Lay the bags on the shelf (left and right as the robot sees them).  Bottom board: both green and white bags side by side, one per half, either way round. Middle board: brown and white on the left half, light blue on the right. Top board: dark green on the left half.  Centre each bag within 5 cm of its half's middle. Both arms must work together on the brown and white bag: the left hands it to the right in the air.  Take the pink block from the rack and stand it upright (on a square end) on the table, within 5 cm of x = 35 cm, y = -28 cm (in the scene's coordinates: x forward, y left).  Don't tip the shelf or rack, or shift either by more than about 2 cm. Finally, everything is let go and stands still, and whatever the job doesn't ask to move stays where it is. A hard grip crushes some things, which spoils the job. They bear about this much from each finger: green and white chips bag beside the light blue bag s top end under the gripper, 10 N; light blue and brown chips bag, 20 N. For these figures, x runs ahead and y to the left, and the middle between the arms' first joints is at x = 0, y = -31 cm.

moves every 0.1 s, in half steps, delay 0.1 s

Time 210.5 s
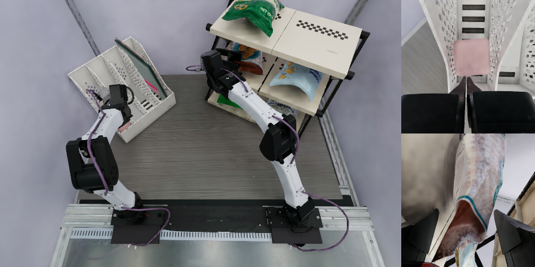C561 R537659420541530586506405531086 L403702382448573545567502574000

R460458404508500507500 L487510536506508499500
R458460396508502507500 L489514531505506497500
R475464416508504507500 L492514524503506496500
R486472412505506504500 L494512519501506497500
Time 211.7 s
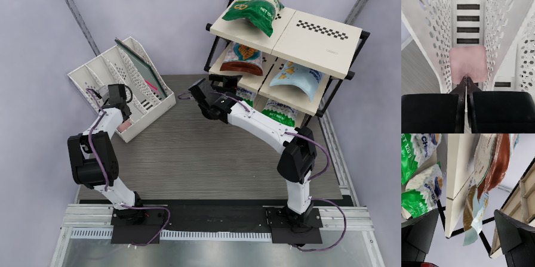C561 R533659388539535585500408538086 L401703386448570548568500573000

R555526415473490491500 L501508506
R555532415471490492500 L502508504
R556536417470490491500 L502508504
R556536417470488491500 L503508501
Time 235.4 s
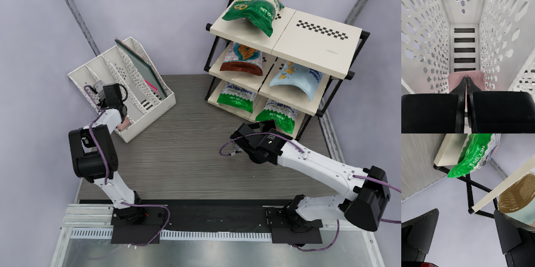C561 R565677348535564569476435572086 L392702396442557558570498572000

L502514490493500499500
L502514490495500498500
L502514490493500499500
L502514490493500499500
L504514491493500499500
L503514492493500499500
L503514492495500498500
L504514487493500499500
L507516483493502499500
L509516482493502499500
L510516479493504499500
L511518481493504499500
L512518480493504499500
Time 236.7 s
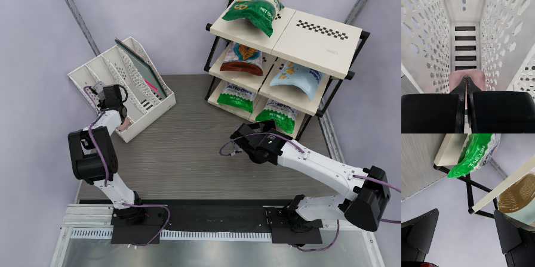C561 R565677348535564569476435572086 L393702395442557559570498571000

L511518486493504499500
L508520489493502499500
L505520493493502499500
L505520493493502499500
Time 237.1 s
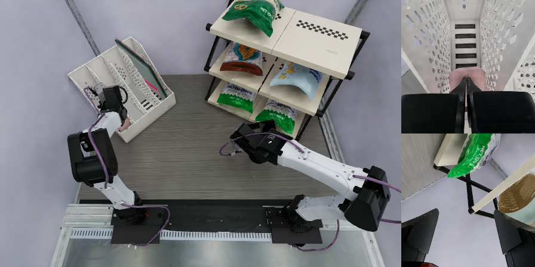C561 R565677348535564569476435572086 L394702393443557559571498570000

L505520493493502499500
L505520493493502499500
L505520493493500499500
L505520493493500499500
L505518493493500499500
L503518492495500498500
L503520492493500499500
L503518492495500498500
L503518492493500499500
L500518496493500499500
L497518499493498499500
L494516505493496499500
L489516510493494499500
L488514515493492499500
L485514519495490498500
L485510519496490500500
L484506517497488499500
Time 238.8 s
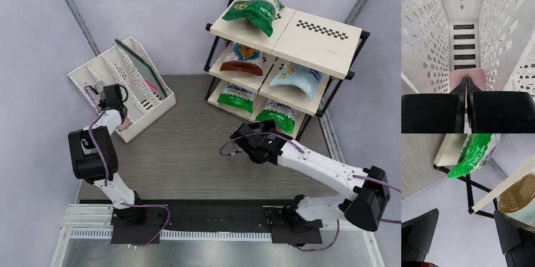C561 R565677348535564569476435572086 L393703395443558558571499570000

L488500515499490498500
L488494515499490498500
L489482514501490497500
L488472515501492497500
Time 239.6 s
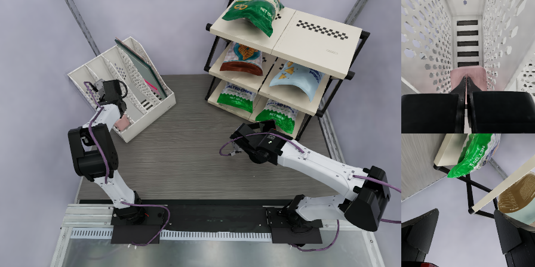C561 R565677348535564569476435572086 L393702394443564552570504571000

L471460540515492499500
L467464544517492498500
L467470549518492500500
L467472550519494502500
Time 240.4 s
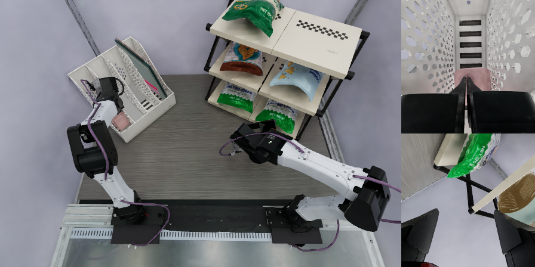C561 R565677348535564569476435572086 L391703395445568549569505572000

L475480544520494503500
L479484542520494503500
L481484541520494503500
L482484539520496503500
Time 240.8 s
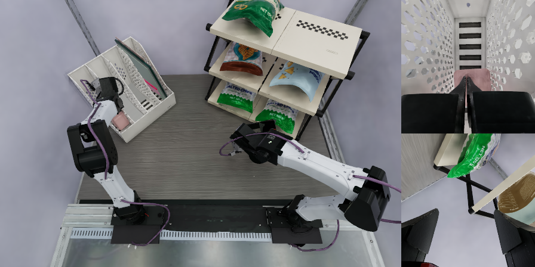C561 R565677348535564569476435572086 L390703396444567549569505572000

L483486536517496502500
L483486533517496502500
L482488532515496503500
L482486532514496502500
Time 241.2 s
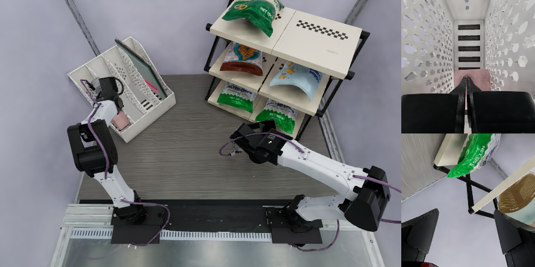C561 R565677348535564569476435572086 L390703397444566550569504572000

L484488531514496502500
L484488531514496502500
L484486531514496502500
L484486531514496502500
L484486531514494502500
L484486531514494502500
L484488531514496502500
L484486531514496502500
L484486531514496502500
L484486531514496502500
L484486531514496502500
L484486531514496502500
L486486530514496502500
L490488525512496501500
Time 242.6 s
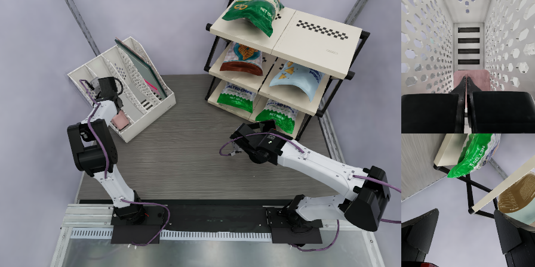C561 R565677348535564569476435572086 L388703399443564551568502573000

L493488517507498501500
L496490513505498502500
L497490511
L497490511
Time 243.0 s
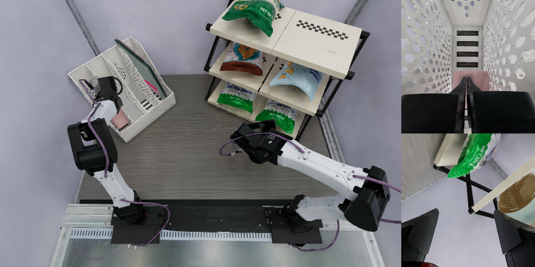C561 R565677348535564569476435572086 L388703400443563552568501573000

L497490511
L497490511
L497490511
L497490508
L498492505
L500492504
L499492503
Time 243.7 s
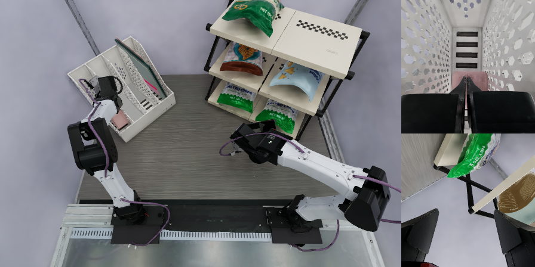C561 R565677348535564569476435572086 L388702400443563552568501573000

L499492503
L500492504
L502492499504500500500
L506490495
L511488490506502499500
L515486486505502497500
L516480483507504496500
L517474480504504495500
L514466484506504495500
L511458486504504494500
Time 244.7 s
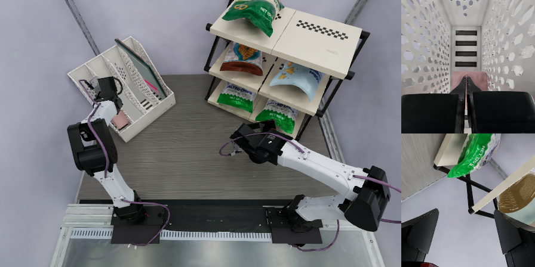C561 R565677348535564569476435572086 L389702400444563554569500572000

L505456488504504495500
L498450492505502497500
L495448496506500499500
L496448497507500501500
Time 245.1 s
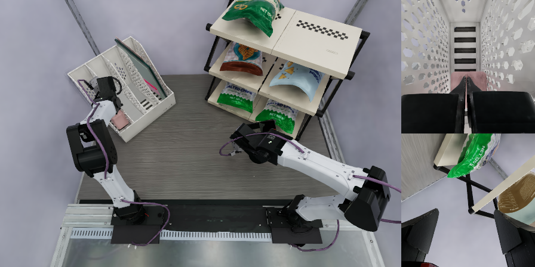C561 R565677348535564569476435572086 L389702399447566553570499571000

L498452496507500501500
L500458496507500501500
L500458496507500501500
L498456496510500502500
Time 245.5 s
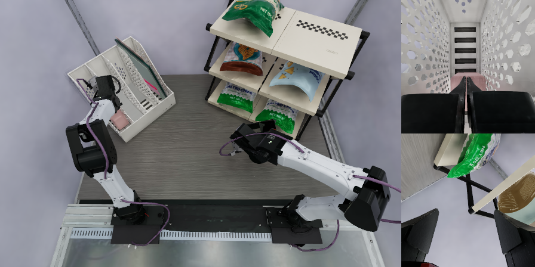C561 R565677348535564569476435572086 L389701399447566553570499571000

L498454496510500502500
L497454499510500502500
L496454497510500502500
L496454497510500502500
L496454497508500503500
L499454498508500503500
L499454498509500504500
L499454498511500503500
L499454498511500503500
L499454498511500503500
L499454498509500504500
L499454498511500503500
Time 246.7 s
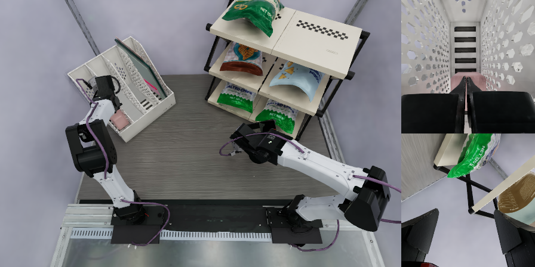C561 R565677348535564569476435572086 L389701399448566553570498571000

L499458498508500503500
L499466498508500503500
L499472498505500502500
L499472498
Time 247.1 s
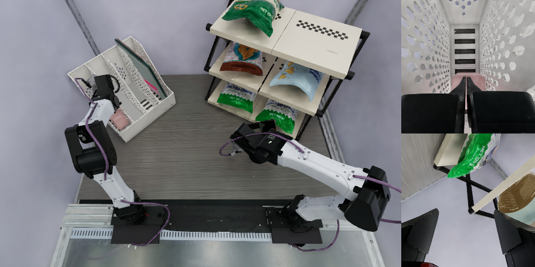C561 R565677348535564569476435572086 L389699399447565554570497571000

L499472498
L499472498
L499472498
L499472498
L499472498
L499478498
L499488498
hold
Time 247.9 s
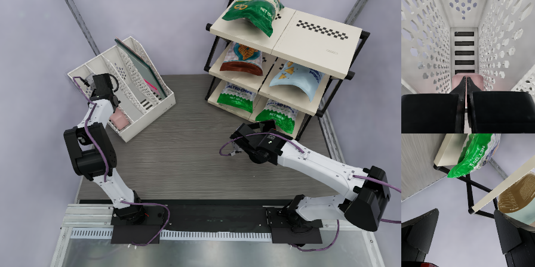C561 R565677348535564569476435572086 L389696399447564556570496571000

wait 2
L494504505
L489508510
L487514514
L489524513
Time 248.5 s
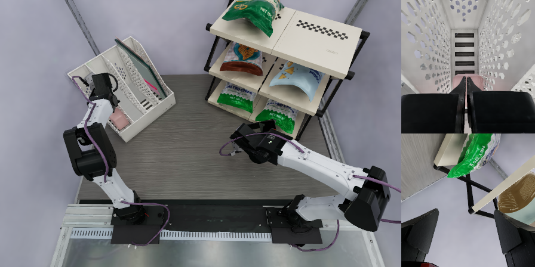C561 R565677348535564569476435572086 L388695399447563557570495571000

L492536511
L494542514
L496542513
L497544511
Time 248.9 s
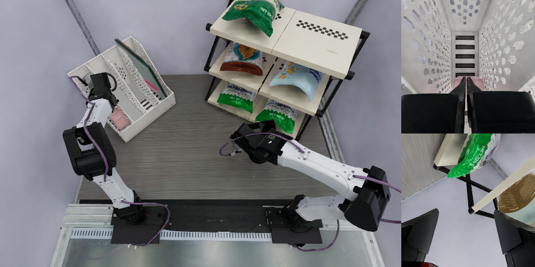C561 R565677348535564569476435572086 L387695400447563557570495572000

L497544508
L498546505
L499552503
L500554500493502499500
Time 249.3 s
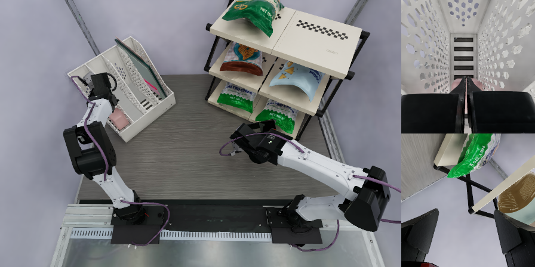C561 R565677348535564569476435572086 L387696401446562558570494571000

L501554497491502500500
L500554496491502500500
L500552496491502500500
L502552495490502498500
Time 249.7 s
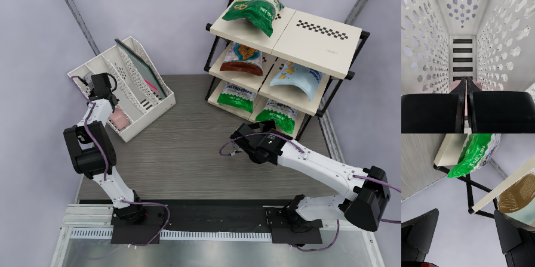C561 R565677348535564569476435572086 L387696402446561558570494571000

L502550495490502498500
L502550495490502498500
L501550493490500498500
L501550493490500498500
L501550493490500498500
L501550493490500498500
L501550493490500498500
L501548493490500498500
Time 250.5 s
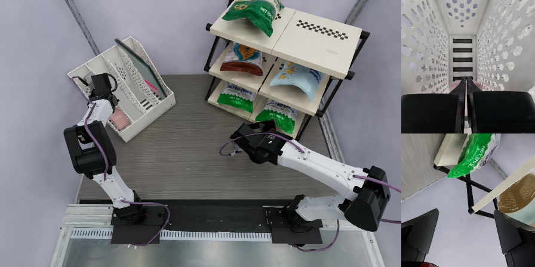C561 R565677348535564569476435572086 L387698402447562558570494571000

L500532496493500499500
L498510501
L497496504
L497496504
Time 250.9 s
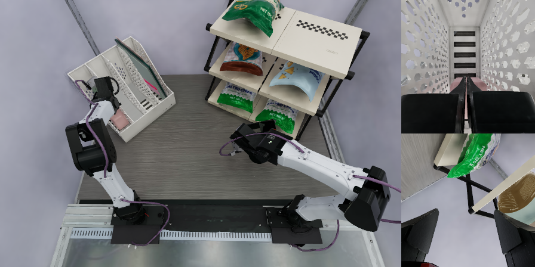C561 R565677348535564569476435572086 L387703401447565555570496571000

L497496504
L499496503
L497496504
L497496504
L499496503
L499496503
L497496504
L497496504
L499500503
L498506501
L500510500
L502514499
L504516495
L505518493
L508520489
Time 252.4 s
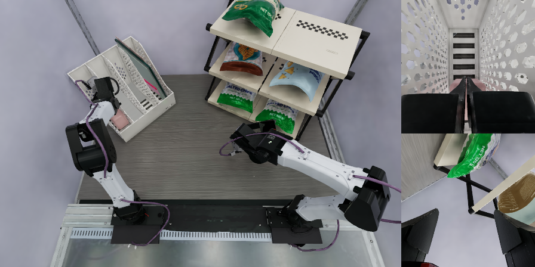C561 R565677348535564569476435572086 L387703401447563557570495571000

L512520485
L513520482
L516522478
L516520474493500499500
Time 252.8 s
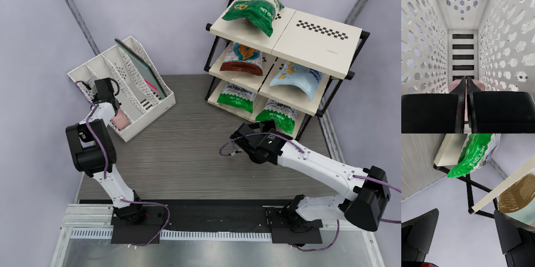C561 R565677348535564569476435572086 L387703401447562558570494571000

L518518473493500499500
L514514475493498499500
L510512477491498500500
L511512478491498500500
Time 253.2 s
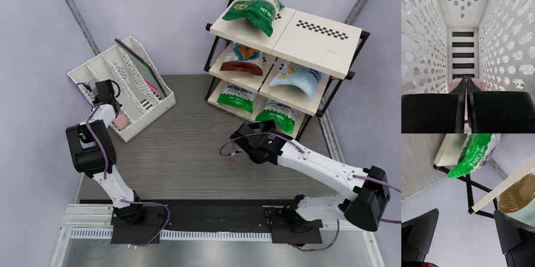C561 R565677348535564569476435572086 L388704401447561559570493571000

L511512478491498500500
L511512478491498500500
L511512478491498500500
L510512477491498500500
L510512477491498500500
L510510479491500500500
L511510481493500499500
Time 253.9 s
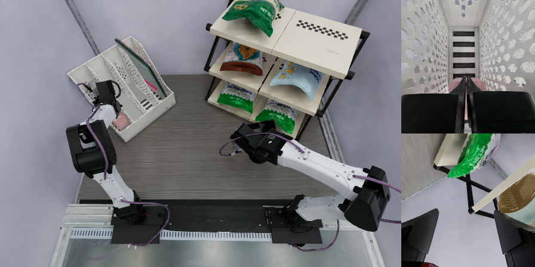C561 R565677348535564569476435572086 L388704400446561558570494571000

L511510481492500497500
L511510481492500497500
L509510482490500498500
L511510481490500498500
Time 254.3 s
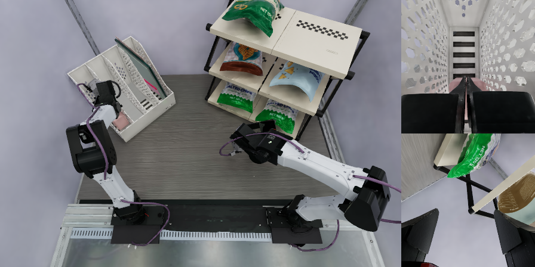C561 R565677348535564569476435572086 L388704400446561558570494571000

L509510482490500498500
L511510481492500497500
L511510481492500497500
L511510481490500498500
L512508480490500498500
L513508477490500498500
L517508476490500498500
L519508472490502498500
L523508470492502497500
L523508470492502497500
L521510476492500497500
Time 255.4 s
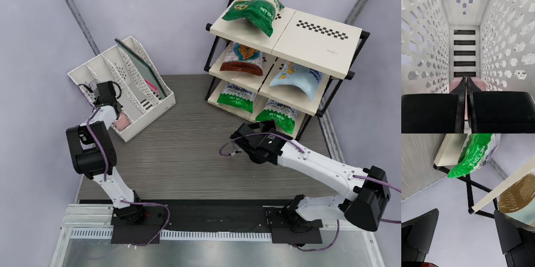C561 R565677348535564569476435572086 L389704398446561558570494571000

L517510480492500497500
L516510483492500497500
L513510482492500497500
L513508482492500497500
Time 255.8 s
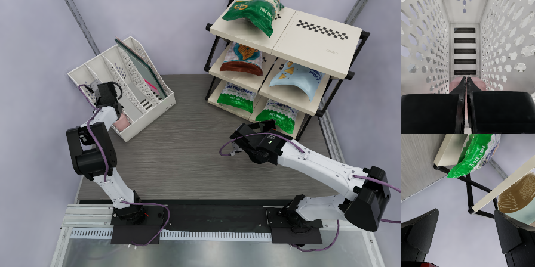C561 R565677348535564569476435572086 L389704398446561558570495571000

L513510482492500497500
L513508482492500497500
L513508482494500496500
L513508482494500496500
L513508482494500496500
L514508484492500497500
L512508485492500497500
L512508485494500496500
L511508486493500495500
L511508486493500495500
L511508486493500495500
L511508486494500496500
L511508486494500496500
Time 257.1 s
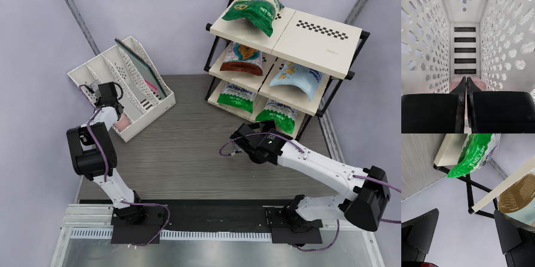C561 R565677348535564569476435572086 L390704398445561558570495571000

L509508486494500496500
L510508488494500496500
L508508489494500496500
L508508489494500496500
L508508489494500496500
L508508489494502496500
L508508489494502496500
L508508489494502496500
L508508489494502496500
L508508489494502496500
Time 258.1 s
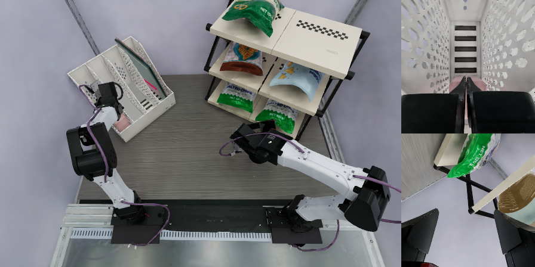C561 R565677348535564569476435572086 L390704397446561557570496571000

L509508491
L508508494
L507506496
L505506497
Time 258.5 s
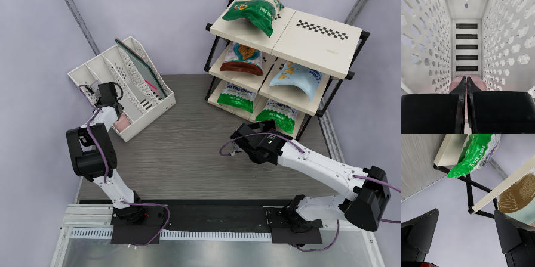C561 R565677348535564569476435572086 L390704396446562556570496571000

L506506499
L506506499
L504506500
L504506500
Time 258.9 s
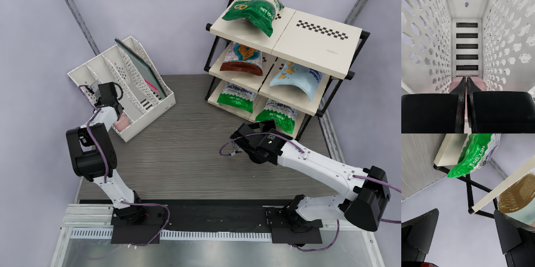C561 R565677348535564569476435572086 L390704396446563556570497571000

L505506502
L504506500
L504506500
L504506500
L502500504
L499496507
L496488509
L493482513
L491474514
L491466518
L492460520502500499500
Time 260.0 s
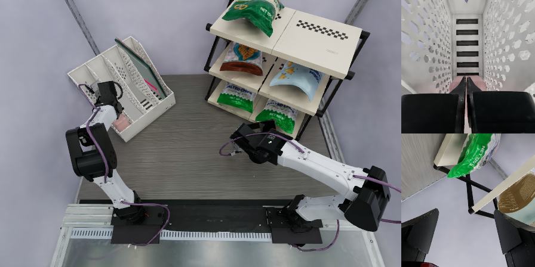C561 R565677348535564569476435572086 L391704395448566554571498571000

L494450519502500499500
L496446518504500498500
L499448516504500498500
L503456514503500496500
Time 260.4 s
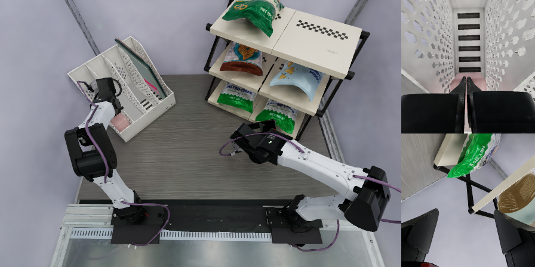C561 R565677348535564569476435572086 L392702392450571549571501570000

L504456516504498495500
L498456523510498497500
L496462527513498498500
L493466530513498500500
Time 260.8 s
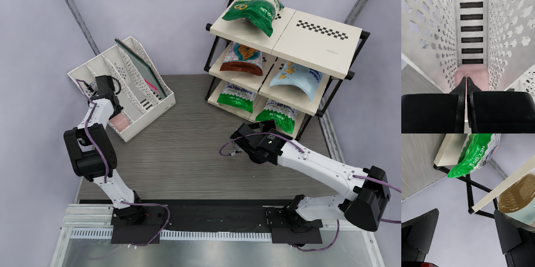C561 R565677348535564569476435572086 L394701390452576545571503570000

L492464533516496501500
L489460539520496503500
L487460540520496503500
L486460543521498505500
